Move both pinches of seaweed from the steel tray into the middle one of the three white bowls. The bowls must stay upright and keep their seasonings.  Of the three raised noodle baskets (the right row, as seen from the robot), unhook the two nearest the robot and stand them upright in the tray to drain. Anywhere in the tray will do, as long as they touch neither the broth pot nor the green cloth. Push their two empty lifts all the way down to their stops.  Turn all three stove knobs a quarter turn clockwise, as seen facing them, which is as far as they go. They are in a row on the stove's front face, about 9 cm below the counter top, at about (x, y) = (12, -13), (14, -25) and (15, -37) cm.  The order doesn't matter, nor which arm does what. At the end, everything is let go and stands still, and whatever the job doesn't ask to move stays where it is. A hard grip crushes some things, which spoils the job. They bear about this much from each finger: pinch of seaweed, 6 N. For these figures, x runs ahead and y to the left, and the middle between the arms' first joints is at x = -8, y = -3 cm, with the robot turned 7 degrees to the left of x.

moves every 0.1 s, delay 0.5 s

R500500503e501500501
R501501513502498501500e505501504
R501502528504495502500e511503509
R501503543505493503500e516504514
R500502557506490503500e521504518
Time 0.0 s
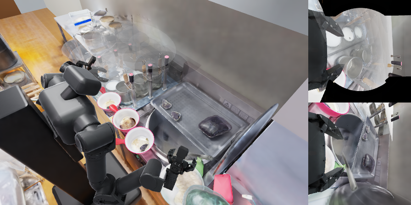C549 R547732359538558572588502452108e444723311 L410732525578558523527501404109e329716437

R498500568507488503500e525504522
R494497577507486504500e529502526
R489494585506484504500e532500529
R483492589505482503500e534497532
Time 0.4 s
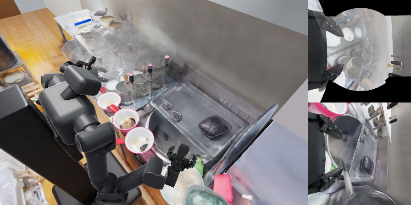C549 R547733369532555577590506457108e447724315 L410732525578558523527501404109e329716437

R477491590503481502500e535494533
R472490589500481502500e537490534
R468490585498480501500e538486535
R464491579496480499500e536483535
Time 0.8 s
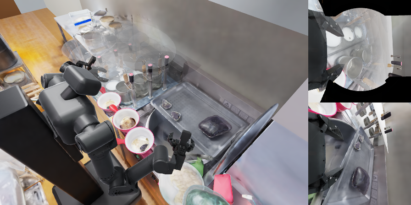C549 R544733399514549586596515476108e458725324 L410732525578558523527501404109e329716437

R464495569493481497500e535480534
R465499559491482495500e533477533
R470504549489484493500e531474530
R476508539487486492500e529472528
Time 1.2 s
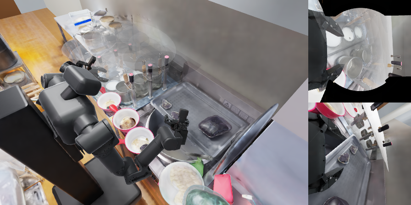C549 R533730435488548587598519503108e472721338 L410732525578558523527501404109e329716437

R484511528486488491500e527471526
R492513519486490490500e524471522
R501515511486493489500e521471519
R509514504487495489500e518472516
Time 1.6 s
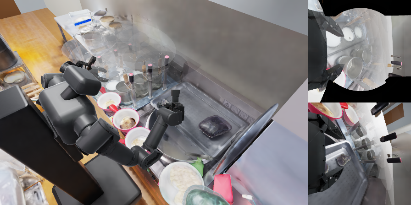C549 R519731459470559575595515526108e485713351 L410732525578558523527501404109e329716437

R514512499487497489500e516474513
R518510496488498489500e513476511
R519507495490499490500e511479509
R519505493492500492500e509483506
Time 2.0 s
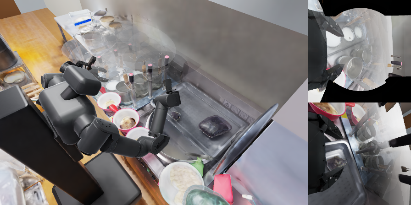C549 R514737468469576557592510537108e494701360 L410732525578558523527501404109e329716437

R516503494495500494500e506488504
R511502496497500497500e504493502
R505501498e502496501
hold
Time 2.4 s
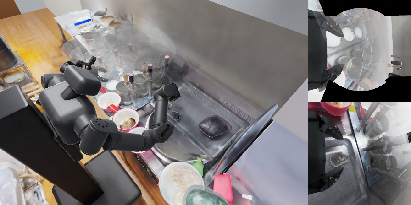C549 R521741467480589541592502539108e500692365 L410732525578558523527501404109e329716437

hold
hold
hold
hold
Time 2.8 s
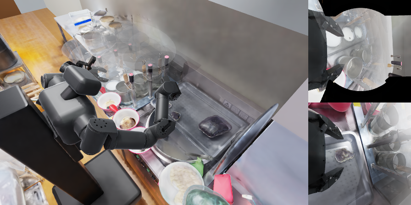C549 R524742465484591537592500539108e502689366 L410732525578558523527501404109e329716437

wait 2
R501506501500501500484
R501512501500502500484
R498515501500502500487
R497516502500501500494
R498513502
R498512501
R498512502
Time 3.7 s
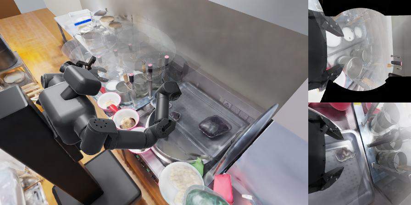C549 R525744465485592537593500538098e501689366 L410732525578558523527501404109e329716437

R497508501500500501470
R497503501500500501470
R498500501500500501477
R498500501500500501492
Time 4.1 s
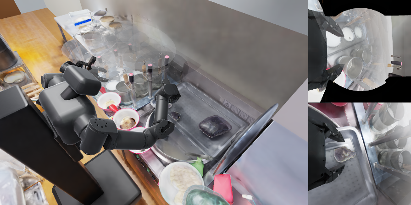C549 R525749465486592538593499537092e500691367 L410732525578558523527501404109e329716437

R498500502
R497499502
R498499501
hold
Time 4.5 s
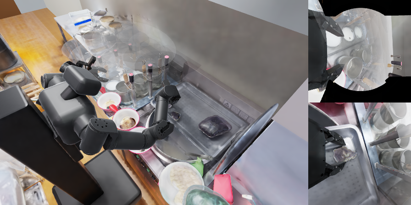C549 R525752465486592537593500536064e499692367 L410732525578558523527501404109e329716437

R500496500
R500492500
R500475501
R501461500
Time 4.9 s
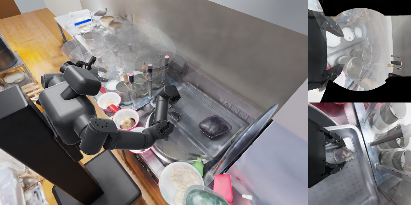C549 R525751466485591537593500536063e499692367 L410732525578558523527501404109e329716437

R504449501
R505445500
R504465500
R504488500
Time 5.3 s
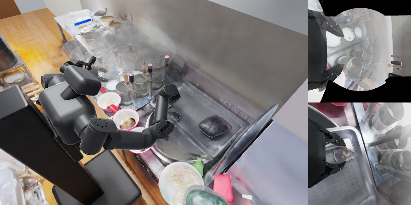C549 R523747466484591537593502536063e500689368 L410732525578558523527501404109e329716437

R502501498
R502501498
R502501499
R502501499
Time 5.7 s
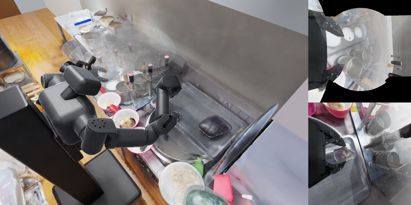C549 R524728466484591538593501537063e504683368 L410732525578558523527501404109e329716437

hold
hold
hold
hold
R497498502501498499500e501500499
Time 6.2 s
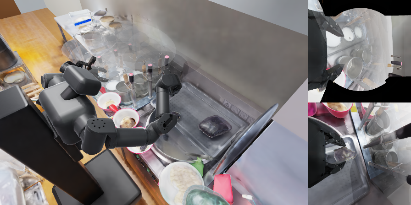C549 R524729466485591538593501537063e504682368 L410732525578558523527501404109e329716437

R488494505501491496500e502497498
R474489509502482493500e504493497
R460486510502474492500e506489496
R449488506501468490500e508486495
R438493497500463489500e509484493
R430500485498459490500e509484492
R427507471496458492500e509483491
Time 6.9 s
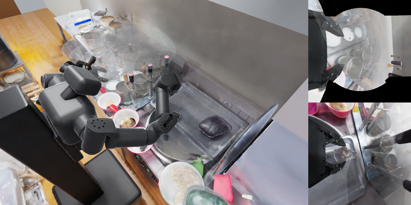C549 R519727468484592537587495548063e505680367 L410732525578558523527501404109e329716437

R427513458494458494500e509482490
R432516446493460496500e508483489
R440517438492463498500e507484488
R451515437492468499500e506486489
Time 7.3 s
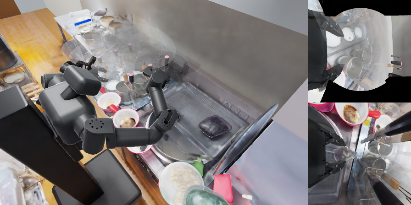C549 R494724467480594528549485586063e508675365 L410732525578558523527501404109e329716437

R462512443493474500500e505488490
R473508454494481501500e504491492
R484504471496489501500e502495495
R494501488499495501500e501498498
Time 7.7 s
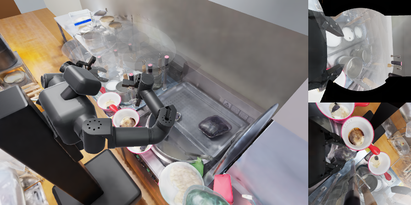C549 R463731443475597503487494599063e512668360 L410732525578558523527501404109e329716437

R499500497
hold
hold
hold
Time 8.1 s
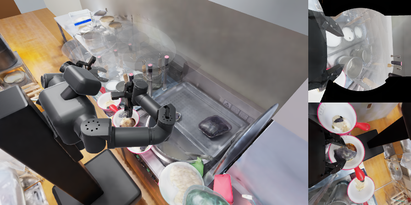C549 R453733428475596490465500594063e513665358 L410732525578558523527501404109e329716437

R499506500
R499512501
R499515500
R498516500
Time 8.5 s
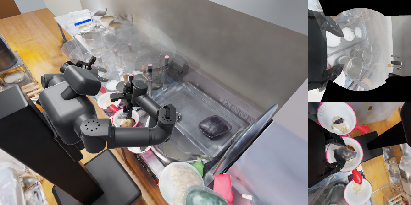C549 R453733427474596490463500593063e513665357 L410732525578558523527501404109e329716437

R498516500
R498515499
R498515499
R497515500
R497515500
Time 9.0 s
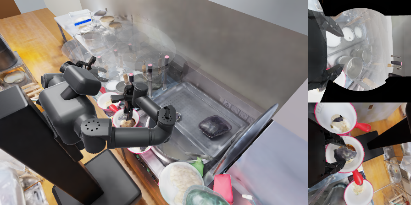C549 R454739428474596490464500593063e513666357 L410732525578558523527501404109e329716437

R498515500
R498516500
R498515500
R497515499
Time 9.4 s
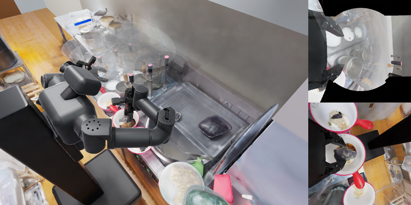C549 R454744428474596490464500593063e512669357 L410732525578558523527501404109e329716437

R497515499
R497510499499500500514
R498505499499500500514
R498499500500500500511
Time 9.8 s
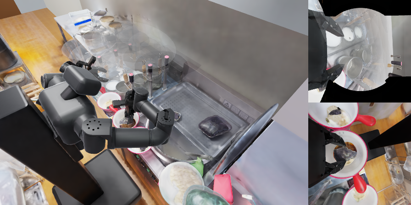C549 R454750428474596490463500593063e512671358 L410732525578558523527501404109e329716437

R499496500
R499473500
R500450501
R501440504502500500519
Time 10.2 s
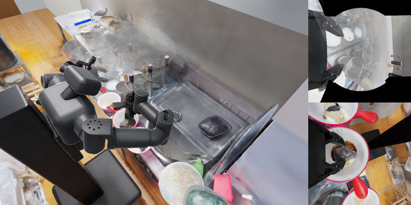C549 R453754428474596490464500593073e511673358 L410732525578558523527501404109e329716437

R501441504502500499519
R501465503501500499514
R501488503501500500505
hold
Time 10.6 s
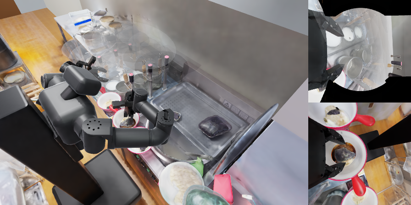C549 R453744427474596489464501593077e512669358 L410732525578558523527501404109e329716437

hold
hold
hold
hold
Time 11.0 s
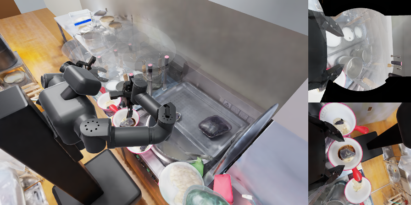C549 R453730428474596490464500593096e513663358 L410732525578558523527501404109e329716437

hold
R502500504502499499500e500501500
R511498515505499498500e500504499
R524497528510499497500e499508497
R537496538513500495500e499512496
R551496541514501493500e498515495
R563498539514501490500e498518493
R576502532512502488500e497519492
